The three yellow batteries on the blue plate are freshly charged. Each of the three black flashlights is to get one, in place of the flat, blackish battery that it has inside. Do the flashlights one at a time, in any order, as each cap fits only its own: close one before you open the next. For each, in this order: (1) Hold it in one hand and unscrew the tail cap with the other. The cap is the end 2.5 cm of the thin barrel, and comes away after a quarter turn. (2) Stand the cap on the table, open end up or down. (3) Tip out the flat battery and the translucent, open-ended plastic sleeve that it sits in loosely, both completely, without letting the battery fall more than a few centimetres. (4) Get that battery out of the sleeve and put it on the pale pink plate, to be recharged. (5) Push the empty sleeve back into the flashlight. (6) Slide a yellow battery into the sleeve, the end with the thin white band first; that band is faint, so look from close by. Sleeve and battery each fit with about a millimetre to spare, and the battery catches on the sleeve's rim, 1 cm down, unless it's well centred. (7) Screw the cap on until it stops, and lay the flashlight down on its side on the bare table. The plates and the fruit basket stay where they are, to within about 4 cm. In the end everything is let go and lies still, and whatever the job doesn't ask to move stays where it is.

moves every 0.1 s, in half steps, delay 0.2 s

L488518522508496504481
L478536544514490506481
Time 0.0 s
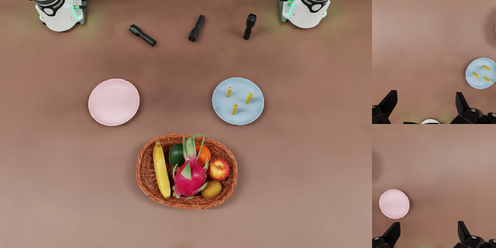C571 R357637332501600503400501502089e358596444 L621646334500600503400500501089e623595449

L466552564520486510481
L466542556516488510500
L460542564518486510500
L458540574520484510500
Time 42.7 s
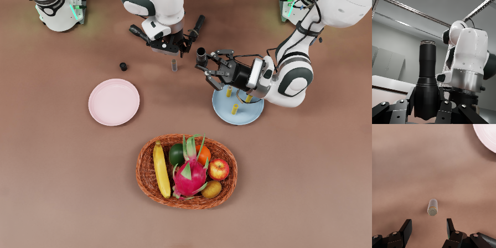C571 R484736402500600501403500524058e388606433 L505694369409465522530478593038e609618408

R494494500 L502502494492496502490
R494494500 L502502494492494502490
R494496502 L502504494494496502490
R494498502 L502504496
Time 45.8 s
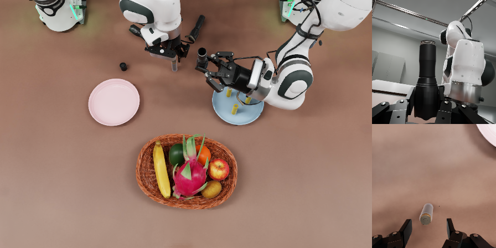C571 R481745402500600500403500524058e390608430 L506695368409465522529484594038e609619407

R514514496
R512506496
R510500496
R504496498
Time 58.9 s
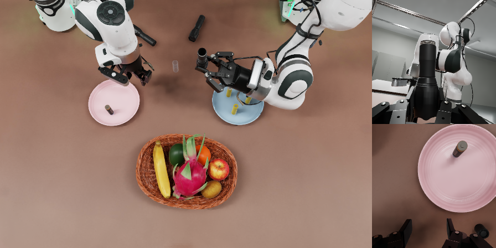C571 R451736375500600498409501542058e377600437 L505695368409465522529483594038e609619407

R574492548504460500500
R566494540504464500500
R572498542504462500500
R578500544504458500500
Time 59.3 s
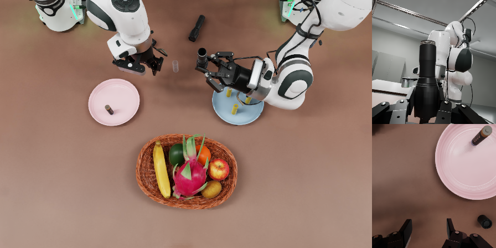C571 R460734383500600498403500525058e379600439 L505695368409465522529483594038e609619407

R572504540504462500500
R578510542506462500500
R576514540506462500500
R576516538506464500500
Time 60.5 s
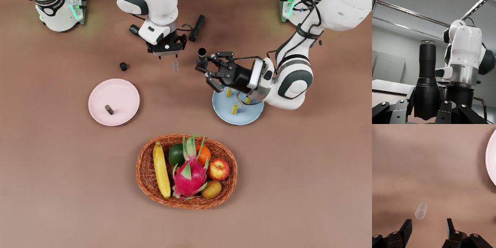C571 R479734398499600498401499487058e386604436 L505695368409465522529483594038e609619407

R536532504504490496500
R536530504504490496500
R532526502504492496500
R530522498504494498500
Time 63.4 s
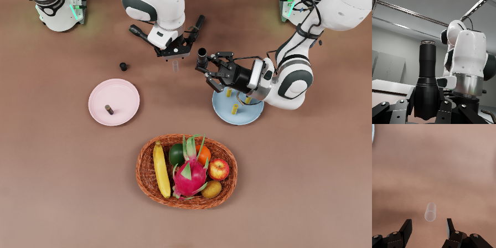C571 R484740400500600500402500481058e390608431 L505695368409465522529483594038e609619407

hold
R502520502
R502536504
R502546504
R506552504
R512552504
R516550504
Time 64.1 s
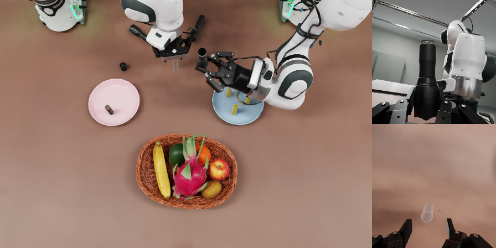C571 R482742400500600499402499481058e390608431 L505695368409465522529483594038e609619407

R518542502
R518538502
R518536502
R518538502
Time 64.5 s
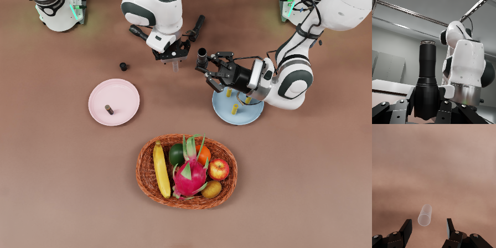C571 R482746400500600499402499480058e392609429 L505695368409465522529483594038e609619407

R518540502
R518538502
R518532502
R518526502
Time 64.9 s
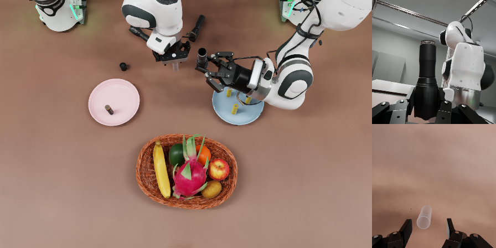C571 R482749400500600499402499480058e392610428 L505695368409465522529483594038e609619407

R518522500
R520520500
R518518500
R516514498
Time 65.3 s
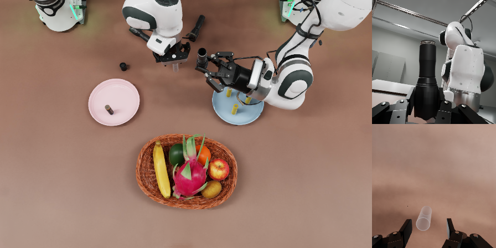C571 R482750401500600499402499481058e393611427 L505695368409465522529483594038e609619407

R512508496
R508502496
hold
R498496500
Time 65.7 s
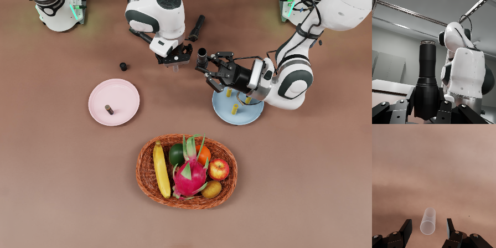C571 R484753401500600500402500481058e395613426 L505695368409465522529483594038e609619407

R496496502
R494496502
R494496502
R494496502
R494496500
R494496500
R494496500
R494496502500500500460
R494496502500500500460
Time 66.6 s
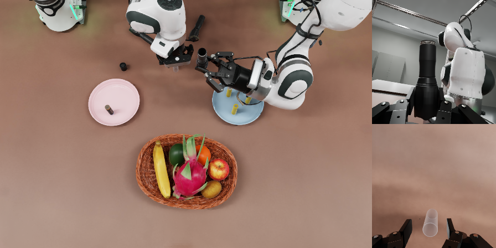C571 R485753400500600500402500481058e395613425 L505695368409465522529483594038e609619407

R494496500500500500460
R494496500500500500462
R494496502500500500477
R494496502500500500477
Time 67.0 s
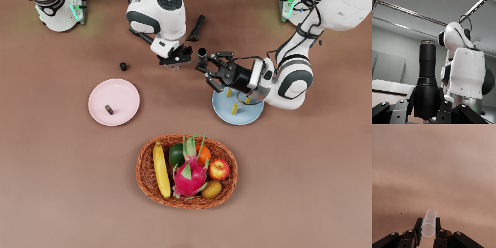C571 R485753400500600500402500481023e395613425 L505695368409465522529483594038e609619407

R494496502500500500477
R496498500
hold
hold
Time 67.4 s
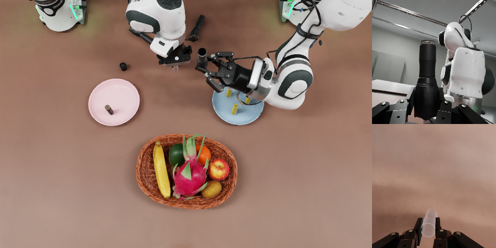C571 R484752400500600500402500481023e395613426 L505695368409465522529483594038e609619407

hold
R502472500502498500490
R502440500502496500490
R502412502502494500490
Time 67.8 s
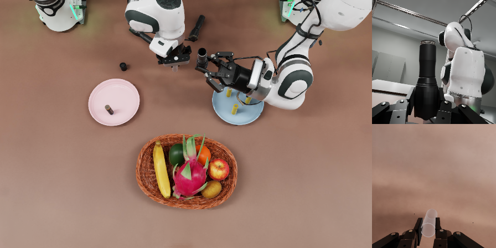C571 R484752400500600499402500482023e394612426 L505695368409465522529483594038e609619407

R504420502
R502416498502486500490
R502416494502476500490
R502410490504468500490
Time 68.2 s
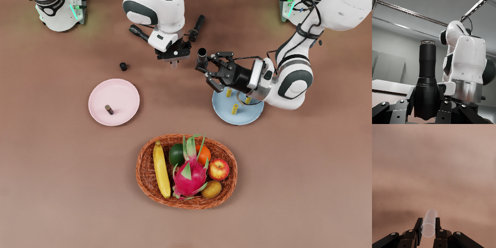C571 R483742399499600498402499480023e391608430 L505695368409465522529483594038e609619407

R506428492506474498490
R508424486506474498490
R510420484506472498490
R510410480506468498490
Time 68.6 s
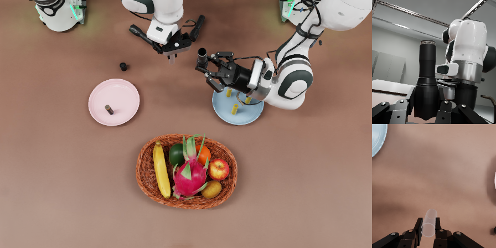C571 R482731397498600497405497468023e386604435 L505695368409465522529483594038e609619407

R514426484506474498490
R514422484506472498490
R514418484506470498490
R514408480506466498490
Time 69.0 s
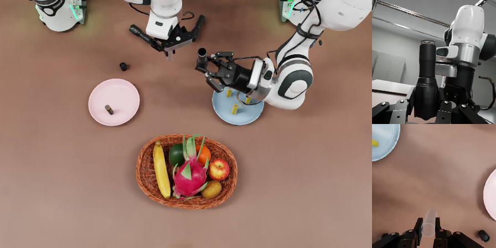C571 R481720393498600496411496455023e383602439 L505695368409465522529483594038e609619407

R514424484506474496490
R514420484508472496490
R512418484508470496490
R514408480508466498490
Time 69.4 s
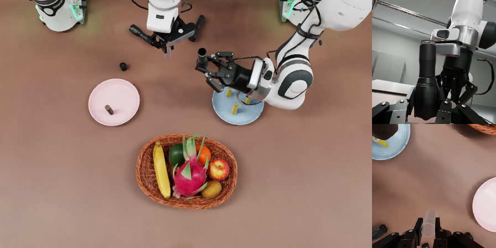C571 R480709390497600495418494443023e381600442 L505695368409465522529483594038e609619407

R516424484508474496490
R518420484508472496490
R516416484508468496490
R514408480508464496490
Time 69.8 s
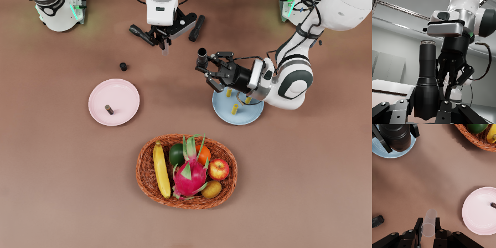C571 R479698386496600494426493433023e380599444 L505695368409465522529483594038e609619407

R516424484508472494490
R516420482508472494490
R516418482508470496490
R516408478508466496490
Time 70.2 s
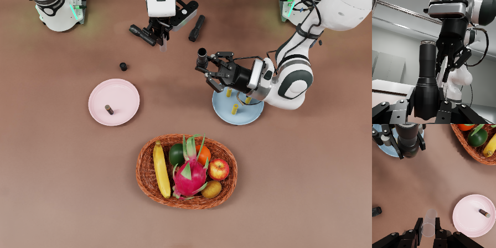C571 R478686382496600493437492423023e379599445 L505695368409465522529483594038e609619407

R518424482508472496490
R516420478508470494490 L476500508
R514420476508468496490 L452500516
R514410472508464496490 L428500522
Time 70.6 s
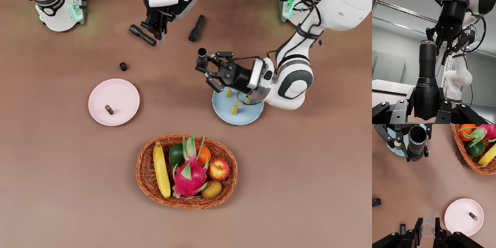C571 R478675379496600492448491415023e379598446 L505695368409465522529483594038e609619407

R516428476508470496490 L434500516
R518456472508474496490 L424500516
R518484470508476496490 L422500512e462512502
R518502466508476496490 L422502510e462514500
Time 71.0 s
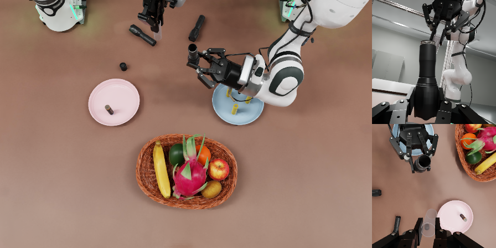C571 R477663377496600492460491409023e378598445 L498695372409465523530483594038e606619408

R520506468508482496490 L438504506
R522506474508486496490 L444506502
R526504478506490496490 L454508496
R526502482506492496490 L456510494
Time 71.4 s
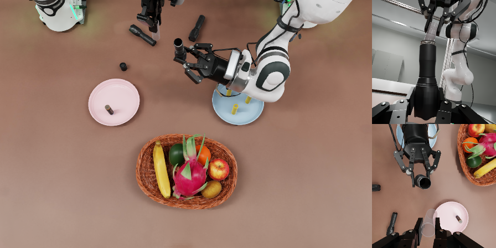C571 R476662375497600492467492406023e378599445 L488694376409466523530483594038e601619409

R524502482506492496490 L458510494
R524502482506492496490 L460510494502496504490
R522502484506494496490 L462510494502496504490
R518504488504496498490 L466510492502496504490
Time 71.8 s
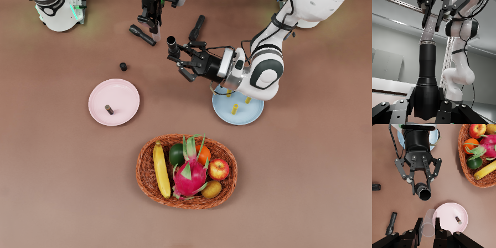C571 R476662374497600493469493405023e379599444 L483693377409466524530484594038e599619410

R514502494 L466510492502496504490
R508500498 L468510492502496504490
R502496502 L470510490502496504490
R498496502 L476510488502496504490
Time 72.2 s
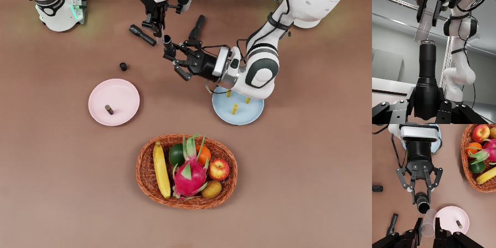C571 R479663372499600496471496404023e380600440 L480693378409466524530484594038e598620410

R494496502 L480510488502496504490
R494498502 L484510486502496504490
R492498502 L486510486502494504490
R492498502 L488508488
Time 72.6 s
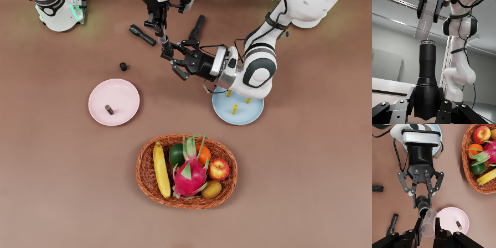C571 R480662372499600496472496404023e381601439 L479693378409466524530484594038e597620410

R492498502 L492506492
R494498502 L496504496
R494498502 L500500496
R494500502 L504496498
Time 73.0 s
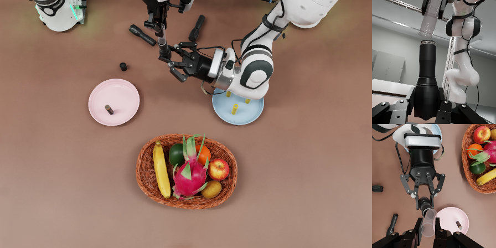C571 R480662372499600496472496404023e381601439 L477695377409465521529483594038e596622408

R494500502 L504494500
R494502500 L504494500
R494504500 L504496502
R496504500 L504496502
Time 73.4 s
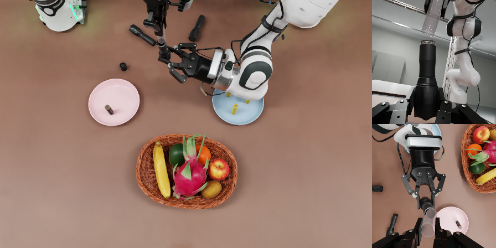C571 R480662373499600495472495404023e381601440 L476695376409464521528483594038e596623408

R496504498 L504496502
L504498504
L504498504
L502498504
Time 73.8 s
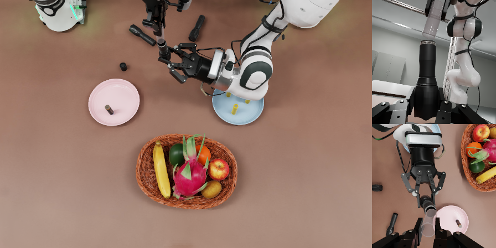C571 R479662373498600495471495404023e380600440 L476695376409464521528483594038e596623408

R504500498 L502498504
R506500500 L502498504
R506506500 L504498504
R506510502 L504498504
R504516502 L502498504
R504518502
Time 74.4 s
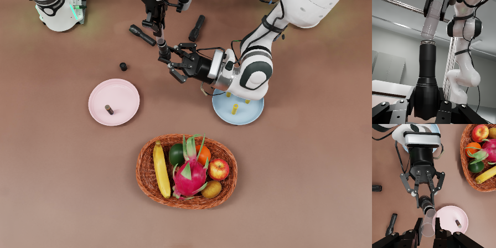C571 R479662373498600495471494404023e380600440 L477695376409464521528483594038e596623408

R504518504
R502514504
R502512504
R502510504
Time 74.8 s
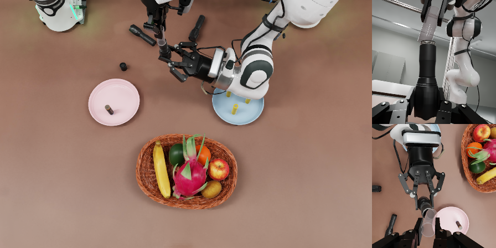C571 R479665373498600495471495404023e380600440 L477694377409465521528483594038e597622408

R502510504
R502512504
R502510504
R502508504
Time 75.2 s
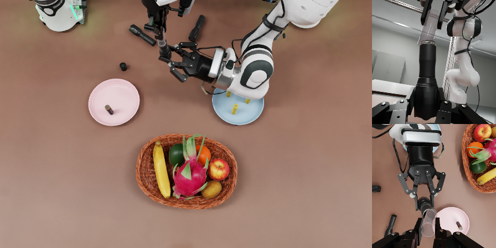C571 R479666373498600495471494404023e380600440 L477695377409465521528483594038e597622408

R502506504
R502506504
R502506504
R502506504
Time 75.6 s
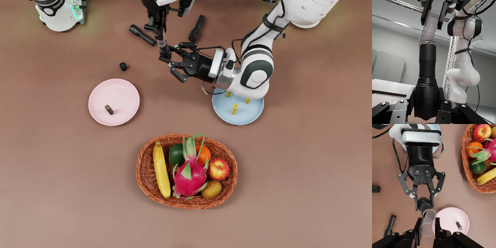C571 R479667373498600494471494404023e380600441 L477695377409465521528483594038e597622408

R502506504
R502506504
R502506504
R502506504
R502504504 L500496498
R502504504 L500496498
R502504504 L500496498
R502500506 L500496498
R502496508 L500496498
R502494510 L500496498
R502494512 L500496498
R504494514 L500496498
R504496514
R504496516
R504498516
R504500516
R504502516
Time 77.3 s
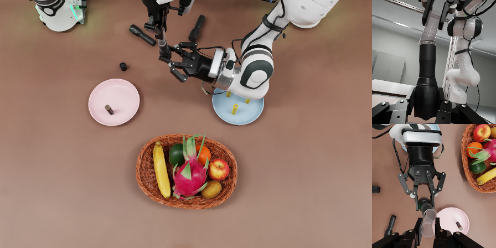C571 R479666373498600494471493405023e380600441 L477695377409465521528483594038e597622408

R504504516
R504504516
R504506516
R502508516
R502508512512500500490
R502510510520500498490
R502510506526500496490
R502512504532498496490
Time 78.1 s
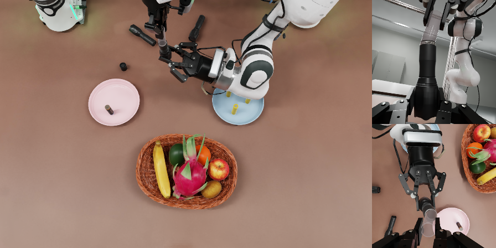C571 R479666374499600494470494405023e380600442 L477695377409465521528483594038e597622408

R502512498534496496490
R504512498538494496490
R506514496538494496490
R506514494540492496490
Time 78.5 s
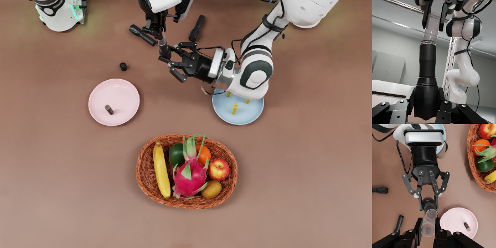C571 R479667374502600503468503405023e380600439 L477695377409464521529483594038e596622408

R506512498532492498490
R506510500524492500490
R508504502516492500490
R508492504510492498490 L502512504
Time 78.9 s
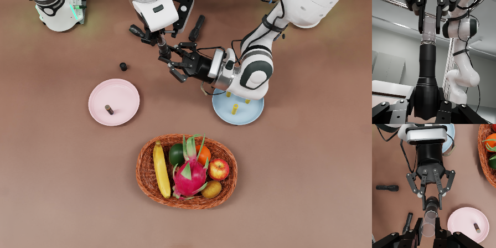C571 R478669372504599516468516407023e381603433 L477694376409464521529484594038e596622408

R508480502506492498490 L504516506
R508474502506492498490 L504518506
R508474502506494498490 L504518506
R508478502504496498490 L504516506
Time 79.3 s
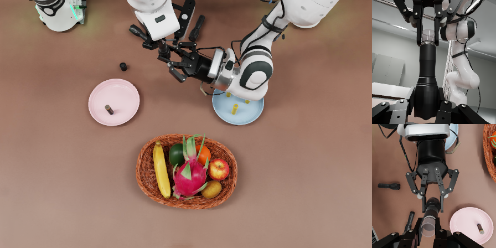C571 R478672372503598519469519407023e382605430 L476693376410463522529485594038e596622408

R510482500 L502514502
R508488500 L502510500
R508494498 L500506496
R508496500 L500504496
